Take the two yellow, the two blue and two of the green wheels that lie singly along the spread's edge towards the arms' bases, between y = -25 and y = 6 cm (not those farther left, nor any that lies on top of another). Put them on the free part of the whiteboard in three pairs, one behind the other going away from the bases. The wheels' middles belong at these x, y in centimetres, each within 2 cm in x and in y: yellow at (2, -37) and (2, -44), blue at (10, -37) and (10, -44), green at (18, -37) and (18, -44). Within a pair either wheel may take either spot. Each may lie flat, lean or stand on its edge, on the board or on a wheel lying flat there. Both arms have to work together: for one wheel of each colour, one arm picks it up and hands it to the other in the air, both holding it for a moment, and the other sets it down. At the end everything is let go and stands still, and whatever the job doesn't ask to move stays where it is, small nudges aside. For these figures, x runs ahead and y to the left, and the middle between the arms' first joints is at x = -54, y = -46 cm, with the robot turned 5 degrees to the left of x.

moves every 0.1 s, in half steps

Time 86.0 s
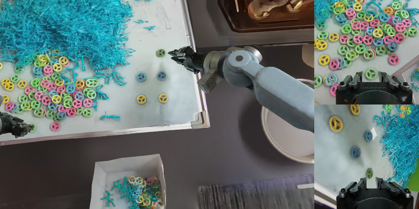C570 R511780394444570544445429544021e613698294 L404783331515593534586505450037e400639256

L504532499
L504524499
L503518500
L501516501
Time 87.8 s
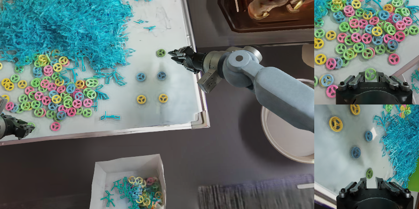C570 R511780394444570544445429544021e613698294 L405785331515593534587504450026e399641257

L497472503
L497472503
L497470500
L496466501
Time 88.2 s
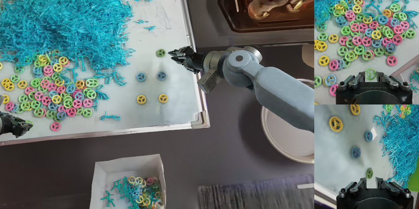C570 R511780394444570544445429544021e613698294 L405779331515593534587504450026e400637254

L496468501
L497472503
L497484503
L496494501
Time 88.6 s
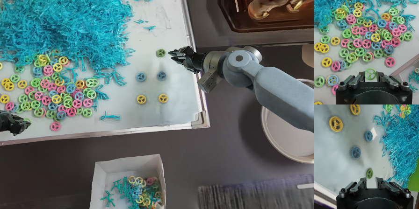C570 R511780394444570544445429544021e613698294 L405775331515593534587504450026e400635253

L494498500
L496498501
L496498501
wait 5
L504496516e505502509
L518492554504504504500e517506530
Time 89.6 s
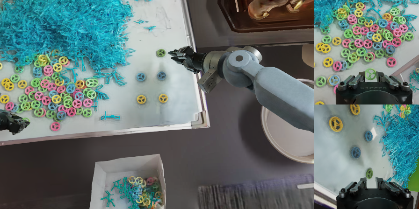C570 R511780394444570544445429544021e613698294 L405775333514593534586506450026e402635255

L545486609510510507500e534514556
L583484653515514508500e548528581
L627486680517516503500e561542594
L680494683517516498500e572560603
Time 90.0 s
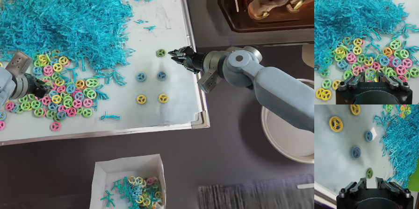C570 R511780394444570544445429544021e613698294 L424772364514590542581514443026e412641270

L719502673517514489500e579572599
L743512642513514482500e579584590
L740516610511510479500e577586576
L718514578508506476500e569580559
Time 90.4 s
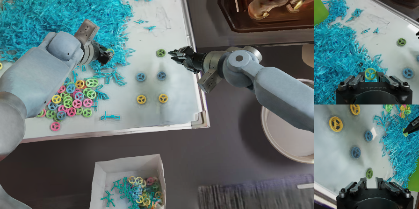C570 R511780394444570544445429544021e613698294 L465773388525584548577512438026e426654286

L674512548502502479500e554566540
L601508526500500486500e532544522
L539502513502500493500e512518507
L505500506
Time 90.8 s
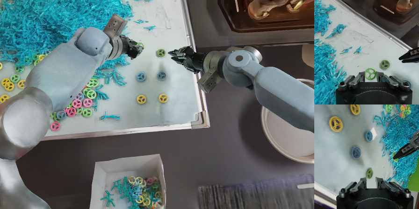C570 R511780394444570544445429544021e613698294 L488774395534580549577505437026e433663291

L501500501
L503502497
L503504497
L503504497
hold
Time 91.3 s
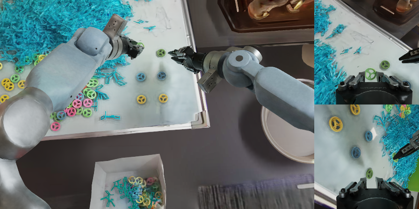C570 R511780394444570544445429544021e613698294 L489774395535580549577505437026e433663291

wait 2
L500512500
L500524500
L500532500
L499532501
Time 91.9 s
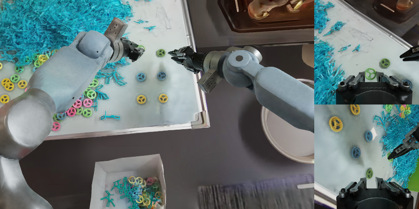C570 R511780394444570544445429544021e613698294 L489779395535580549577504437026e434667292

L497530500
L497530500e492532500
L497526503e489532500
L500520503
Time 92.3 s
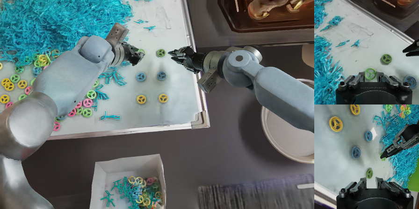C570 R511780394444570544445429544021e613698294 L489785394535580548577505437026e433672292

L498516504
L499512501
L500506500
L501502501500500500514
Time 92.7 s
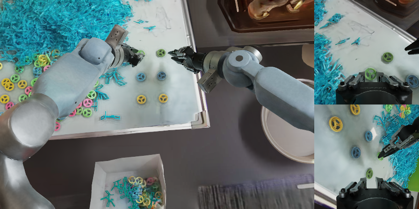C570 R511780394444570544445429544021e613698294 L489787395535580549577505437027e433674293

L500500503501500501512e493508498
L500500503501500501509e493508498
hold
hold
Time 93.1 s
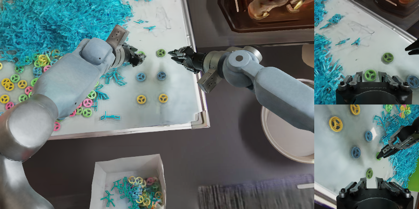C570 R511780394444570544445429544021e613698294 L489787395534580549577505437037e433674292

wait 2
L500486500
L500474500
L500466503
L501466501
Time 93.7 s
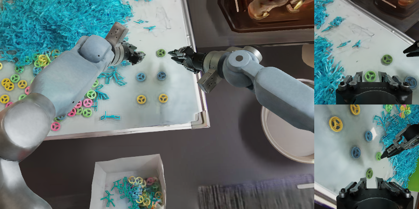C570 R511780394444570544445429544021e613698294 L489783395534580549577505437037e432672292

L501468501
L501466501
L501466501
L501466501
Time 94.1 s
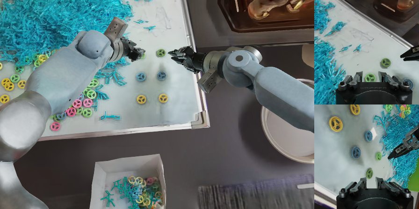C570 R511780394444570544445429544021e613698294 L489777395534580549577506437037e431668291

L501478501
L501488501
hold
hold
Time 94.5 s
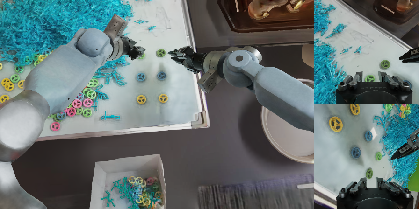C570 R511780394444570544445429544021e613698294 L489775395534580549577506437037e430666291

hold
hold
hold
hold
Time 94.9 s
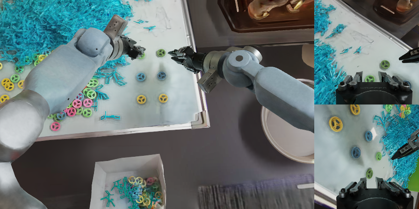C570 R511780394444570544445429544021e613698294 L489775395534580549577505437037e430666291

hold
hold
hold
hold
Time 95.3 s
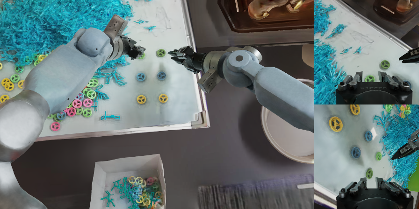C570 R511780394444570544445429544021e613698294 L489775395534580549577505437037e430666291

hold
hold
hold
hold
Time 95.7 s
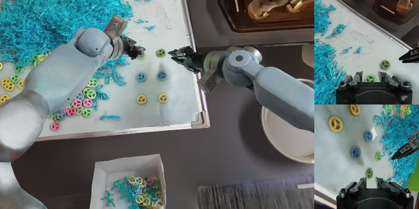C570 R511780394444570544445429544021e613698294 L489775395534580549577505437037e430666291

done
